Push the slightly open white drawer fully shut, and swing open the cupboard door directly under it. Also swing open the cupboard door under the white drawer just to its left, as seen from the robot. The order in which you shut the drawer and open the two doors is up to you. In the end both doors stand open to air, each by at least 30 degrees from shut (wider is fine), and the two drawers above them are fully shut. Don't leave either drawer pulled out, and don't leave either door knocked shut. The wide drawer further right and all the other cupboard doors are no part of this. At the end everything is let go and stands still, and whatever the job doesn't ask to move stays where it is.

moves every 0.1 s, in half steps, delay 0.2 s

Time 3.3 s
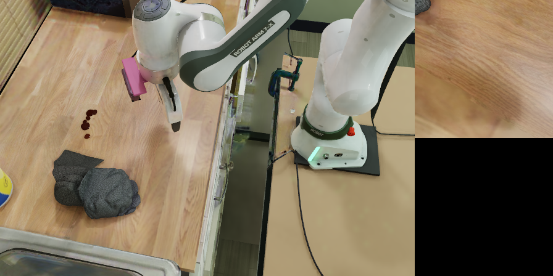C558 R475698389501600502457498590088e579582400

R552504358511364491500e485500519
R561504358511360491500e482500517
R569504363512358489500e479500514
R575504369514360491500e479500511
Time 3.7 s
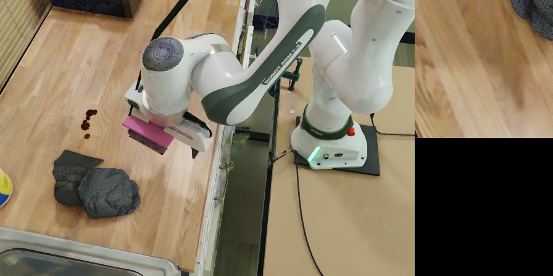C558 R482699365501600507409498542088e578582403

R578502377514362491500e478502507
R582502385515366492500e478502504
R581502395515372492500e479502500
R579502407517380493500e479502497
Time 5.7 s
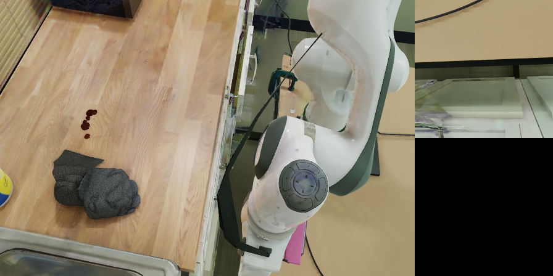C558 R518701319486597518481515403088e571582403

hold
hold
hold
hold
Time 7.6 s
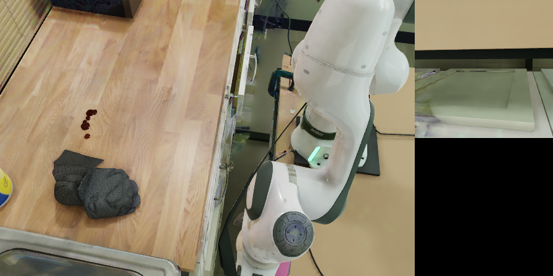C558 R515731319480594527483523404088e565587377

R474590496505502507500
R471590496505502510500
R473580497503502508500
R474582499503502508500
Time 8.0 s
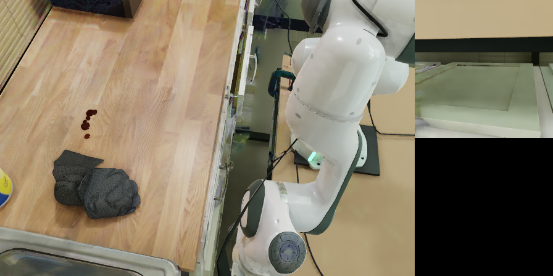C558 R512744319477592531483527405088e563594363

R474582499503502506500
R473580500
R473578500
R480558498497504503500
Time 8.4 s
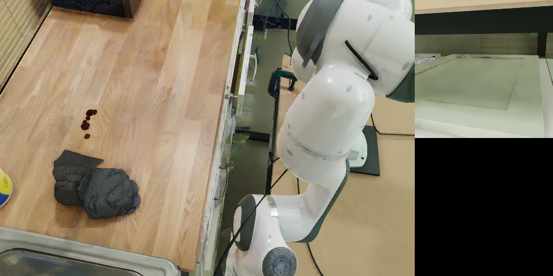C558 R507755320473590534483531406088e560601353

R483550501496504502500
R486544501494506500500
R492532500494506500500
R493530502494506500500
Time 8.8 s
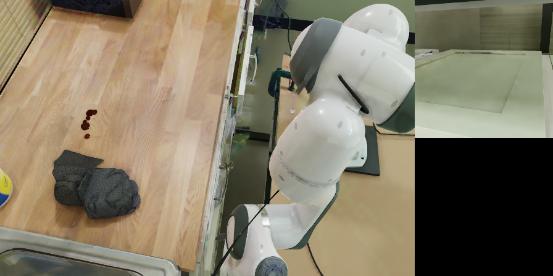C558 R504764320472589536483532407088e559609345

R496530502494506500500
R500524500493504499500
R500524503493504499500
R500524503493506499500
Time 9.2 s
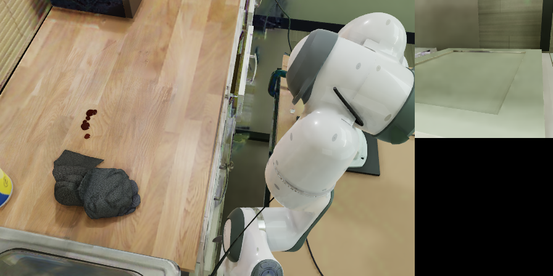C558 R502768320472589536483532407088e558612343

R500522503494506500500
R500524503494506500500
R500526503494506500500
R502526504493506499500
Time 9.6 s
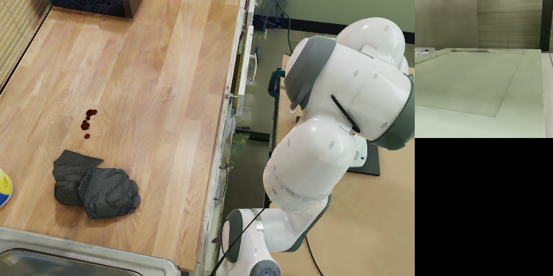C558 R502770320472589536483532407088e557614341

R503520503493506499500
R503516503493506499500
R503510503493506499500
R504506501493506499500
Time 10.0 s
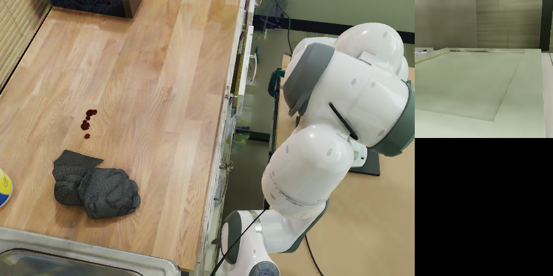C558 R501772320472589536483532407088e557616340

R504506501493506499500
R506506503494506500500
R506506505
R507504507
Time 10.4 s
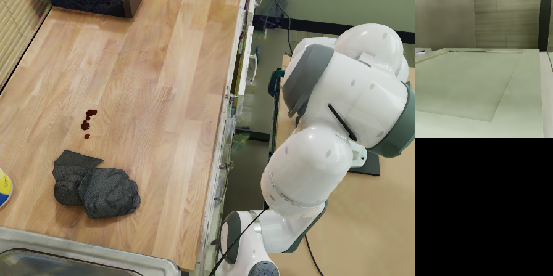C558 R501773320472589535482531407088e556616340

R509502505
R507500504
R507498501
R506498500
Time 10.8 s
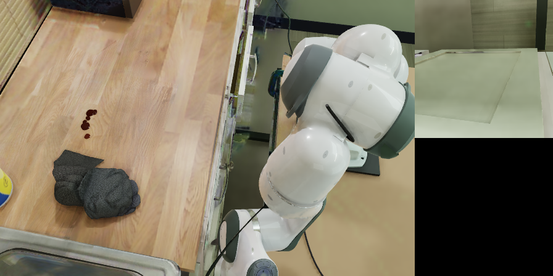C558 R501774320472590534480529406088e556617340

R504498501
R503496500
hold
R500496500
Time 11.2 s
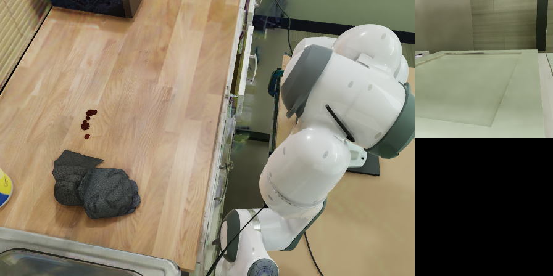C558 R502774320472590534481529406088e556617340

R500496500
R500496500
R500496500
R500496500
R500496500
R500496500
R500496500
R500496500
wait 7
R502500510
R502500518
R503500527
R502500531
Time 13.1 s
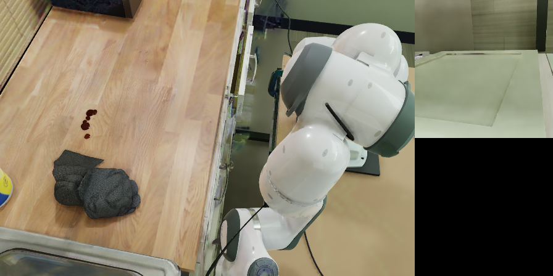C558 R502774321472590534481530406088e556616340

R506498524498500493500
R512496519496502486500
R524494519497502476500
R533492517497504468500
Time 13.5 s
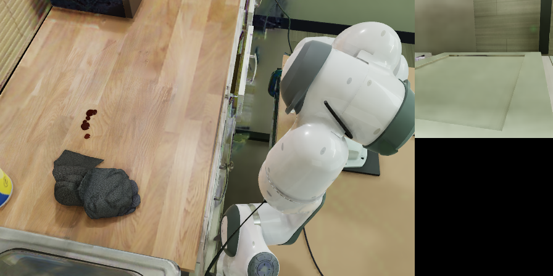C558 R503774323474590534482529406088e555615341

R542490516498506463500
R546490515501506463500
R549490514501504466500
R550492516501504469500
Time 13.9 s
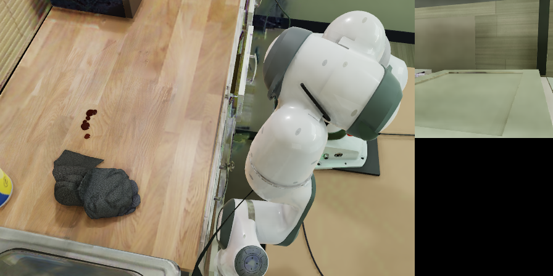C558 R507773323487594531486529405089e548613347

R553494516501504474500
R555496517503504479500
R556498518502504483500
R556498518503504484500
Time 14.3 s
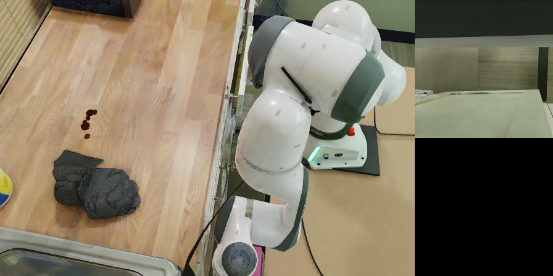C558 R512772322500596529490529405089e542611352

R555498520504504487500
R552498520504504487500
R548494516502504489500
R542492511502504489500
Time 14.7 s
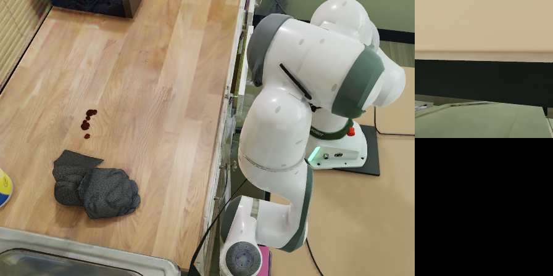C558 R519772322504596529491529405089e542610353

R530486500500504492500
R522482490498504493500
R513480479494504495500
R507480474491504498500
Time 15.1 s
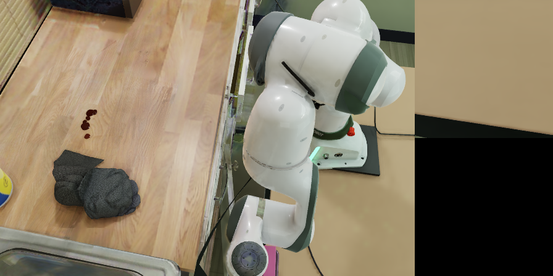C558 R524771322507596529492529405089e543609354

R485486484485506505500
R463492496479506514500
R449500508477508517500
R446504518480506519500
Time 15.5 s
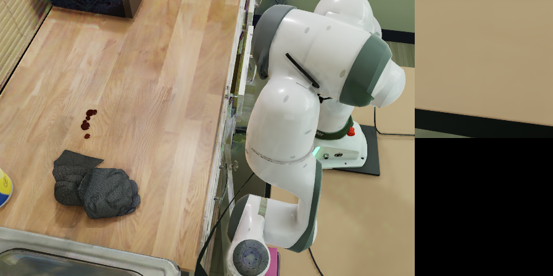C558 R523768318506597523492524403089e544606356

R454504518484506518500
R474502511491506513500
R479502505492504512500
R480502501493504510500
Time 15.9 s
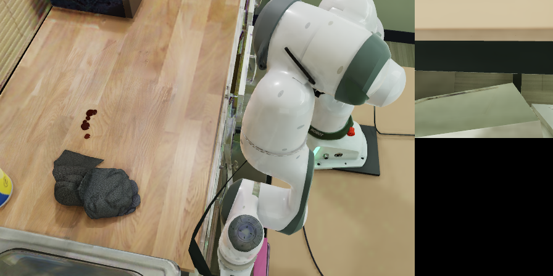C558 R514768320498599513488513402089e544606357

R479502503493504510500
R478504504493504510500
R479504505493504510500
R479506505493504510500
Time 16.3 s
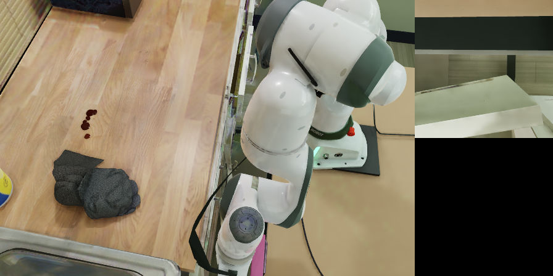C558 R512767321494599509487508401089e545605356

R479508505495504509500
R483510504496504507500
R487512502499502504500
R490512499
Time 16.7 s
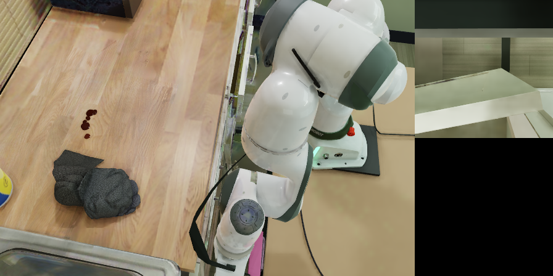C558 R509766322491599506486504401089e546605355

R493512499
R491512498
R491512498
R493512499
R494514497
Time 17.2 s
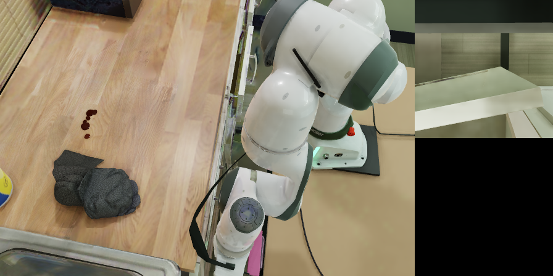C558 R508766322490599505486504401089e546605355

R497512497
R496510496
R494506495
R493502496
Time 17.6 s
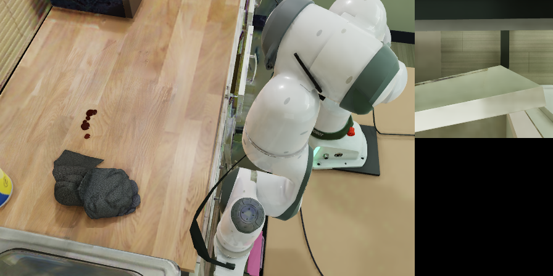C558 R508767322489599505485504401089e547606354

R496500499
R499498499
hold
hold
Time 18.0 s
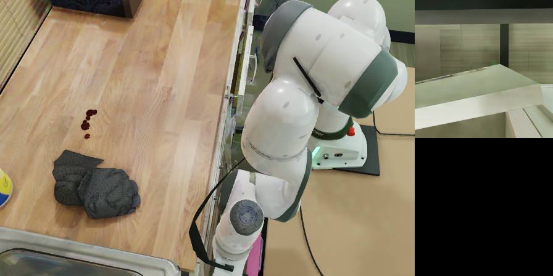C558 R508768322489599506485504401089e546607353

R503514503497502500500
R502530504
R503546506494502500500
R502556507494502500500
R515546513496502496500
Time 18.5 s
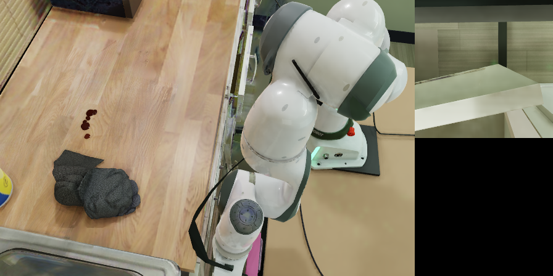C558 R508770322489599504485502401089e546609352

R525530520497502492500
R535514526497502489500
R544500532496502486500
R552492538495500485500
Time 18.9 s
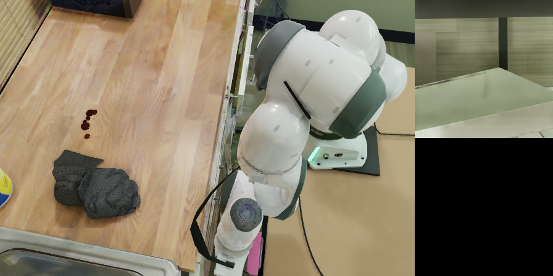C558 R510776324490599503484501401089e543614348

R558488544495500485500
R558484549495498485500
R556480551496498486500
R554476559495496488500
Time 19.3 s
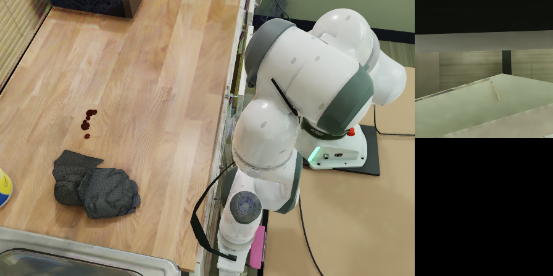C558 R515779328496600502482501402088e540614350

R552472565497496489500
R548470573497496492500
R545470581498498493500
R541470586
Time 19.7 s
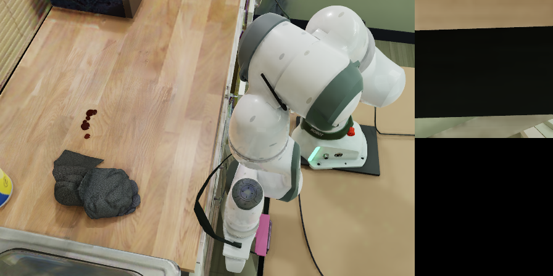C558 R521779336501600501482501402088e537614353

R537470587
R537472587
R536474586
R534472576501494499500
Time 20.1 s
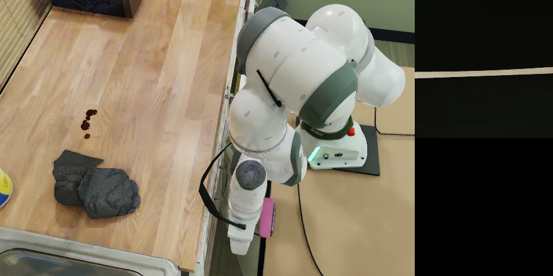C558 R525779347503600500481501402088e535614354

R529470569503494500500
R511454542510494501500
R494438516516496501500
R480422495518496500500
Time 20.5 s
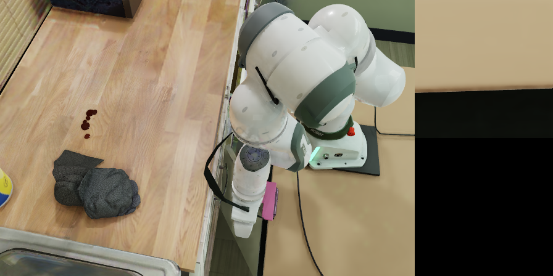C558 R527777358503600501482502402088e536613355

R469408483519496503500
R478420483511498502500
R492442488
R507464495
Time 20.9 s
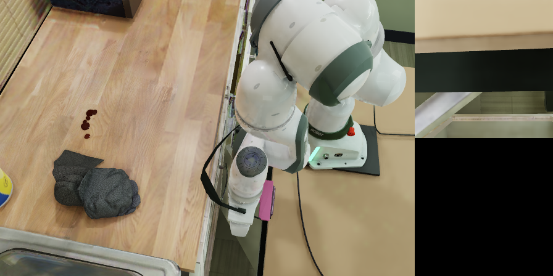C558 R523770359502599511483511402088e540605360

R517480502
R522486506
R520486505
R516486503
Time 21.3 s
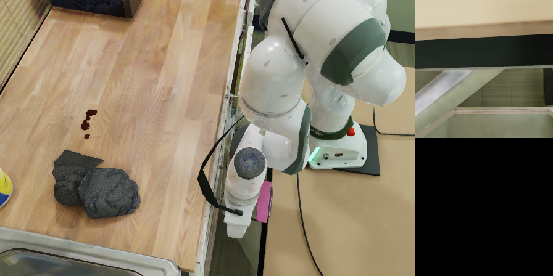C558 R521766357501599512484512402088e544600365

R507484501
R501486501
R499492501
R499496501
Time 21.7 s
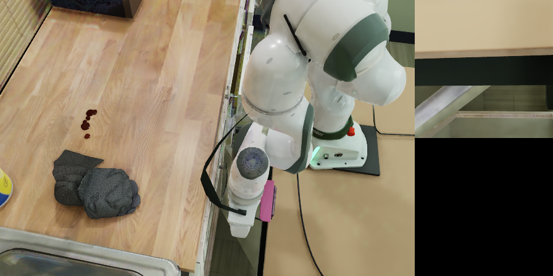C558 R523765358502599513484513402088e545599366

hold
R500504500
R499506499
R499504499
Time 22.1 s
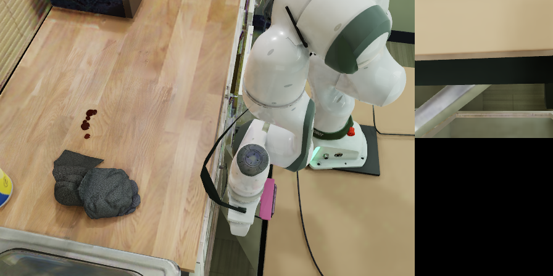C558 R523764358502599512484512402088e545597369

R497504500
R497504500
R497504500
R497504500
R497504500
R497504500
R497504500
R497504500
R497504500
R497504500
R503462506510504495500
R512420511522506490500
R516376512519522488500
R519340509511536488500
R526328516502546491500
R537334522497550492500
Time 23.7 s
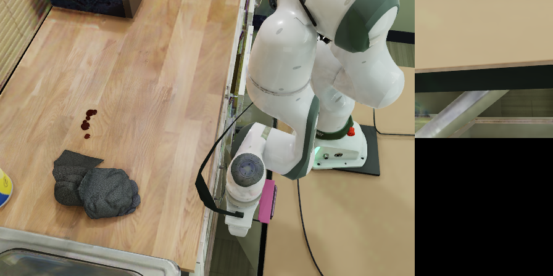C558 R524757359510597524480525405088e550592377

R545348525494552492500
R548360524492554490500
R543376528492556490500
R537388531492558490500
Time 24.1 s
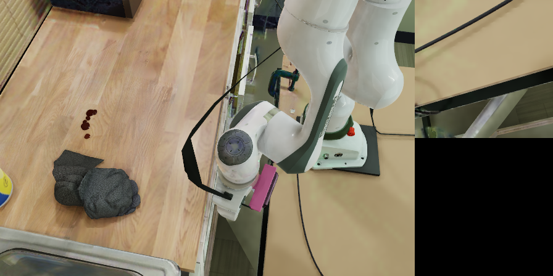C558 R527734362521595524459530414088e569583398

R530402535491558489500
R528414538491558489500
R522424541491558486500
R518430543489558485500
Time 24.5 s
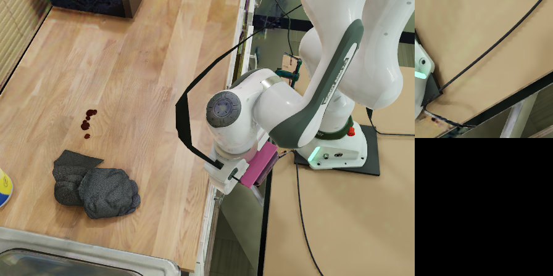C558 R530718368532593517440534427088e585583413

R514436545488558484500
R508438545488558484500
R503444548489558482500
R500448548489558482500
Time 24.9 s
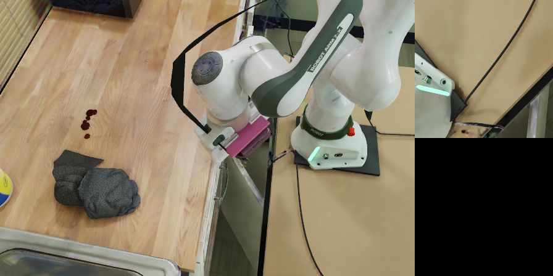C558 R532709378543590506426539445088e594585420

R497452551489558482500
R494456554488558481500
R490460556489556479500
R486464560489556479500
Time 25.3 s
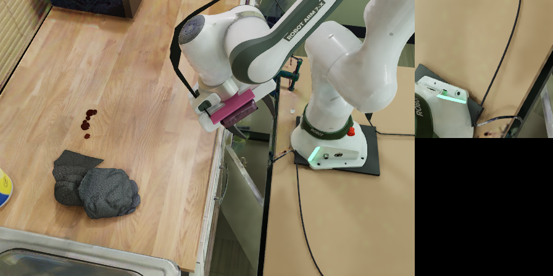C558 R531703389551585491418545465088e599586421

R484470563490556478500
R479476568492556476500
R477482573493554475500
R476484575493554472500
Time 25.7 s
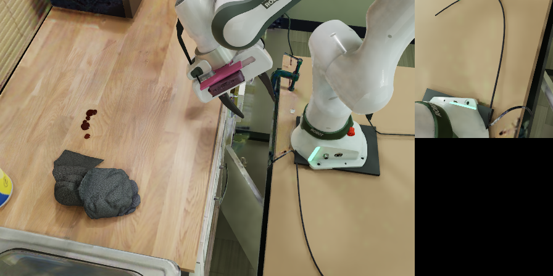C558 R531698401554579472416552485088e600587421

R474486576493554472500
R476486578492556474500
R477488582493556475500
R480490585493556475500
